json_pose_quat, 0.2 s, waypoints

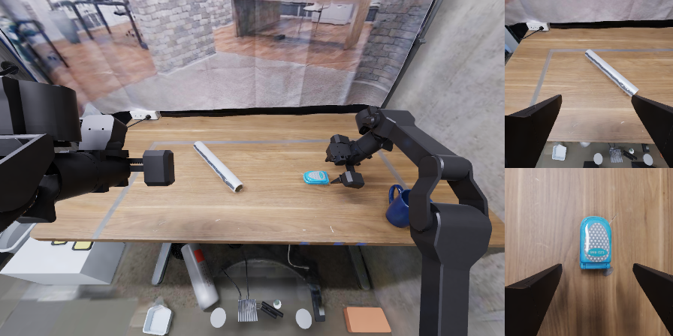R 515 -248 70, 20 34 -92, 98 0 21, 86. L 353 258 268, 76 1 -65, 1 -100 0, 86. Camera 88 20 540, 68 1 -73, 1 -100 -1
{"right": {"position": [0.515, -0.248, 0.070], "rotation": [0.048, -0.678, -0.706, -0.197], "gripper": 0.086}, "left": {"position": [0.353, 0.258, 0.268], "rotation": [0.003, -0.909, -0.002, -0.416], "gripper": 0.086}}

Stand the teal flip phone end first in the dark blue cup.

{"right": {"position": [0.517, -0.247, 0.064], "gripper": 0.077}, "left": {"position": [0.353, 0.258, 0.269]}}
